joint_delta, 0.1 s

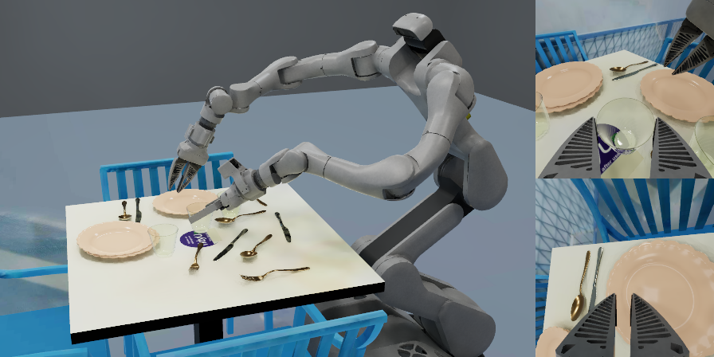R joints 22 -53 -83 -95 162 45 -63, 680 -330 74, 43 -17 -88, -90 -3 -43, 24. L joints 9 28 56 -97 -56 43 13, 644 -118 59, 60 -56 -57, -68 -73 0, 96. Camera 1053 1629 822, -32 -88 -34, -94 34 0

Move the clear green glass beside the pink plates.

R559403429361551515500501 L497501496494494511498494
